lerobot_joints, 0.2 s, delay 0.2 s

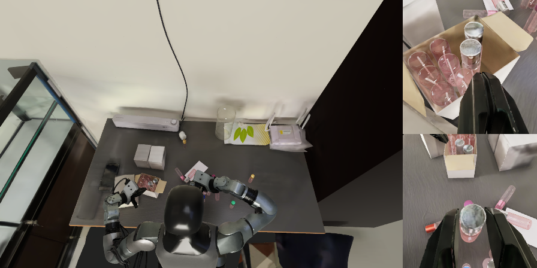R joints -65 -63 34 -35 74 51 18, 232 9 186, 17 80 -58, 98 -21 -1, 22. L joints 9 47 32 -9 -21 18 -70, 225 247 90, 58 -62 -52, -74 -67 -2, 0. Camera -114 -42 1103, 56 3 -83, 7 -100 1
{"right_j1.pos": -64.6, "right_j2.pos": -62.6, "right_j3.pos": 34.1, "right_j4.pos": -35.5, "right_j5.pos": 74.4, "right_j6.pos": 50.6, "right_j7.pos": 17.8, "right_grip.pos": 27, "left_j1.pos": 8.9, "left_j2.pos": 46.7, "left_j3.pos": 32.0, "left_j4.pos": -9.2, "left_j5.pos": -20.7, "left_j6.pos": 17.7, "left_j7.pos": -70.4, "left_grip.pos": 0}

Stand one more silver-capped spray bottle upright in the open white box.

{"right_j1.pos": -64.9, "right_j2.pos": -62.8, "right_j3.pos": 33.6, "right_j4.pos": -35.5, "right_j5.pos": 74.9, "right_j6.pos": 50.7, "right_j7.pos": 16.9, "right_grip.pos": 15, "left_j1.pos": 9.3, "left_j2.pos": 46.8, "left_j3.pos": 31.8, "left_j4.pos": -9.1, "left_j5.pos": -20.6, "left_j6.pos": 18.8, "left_j7.pos": -70.3, "left_grip.pos": 0}
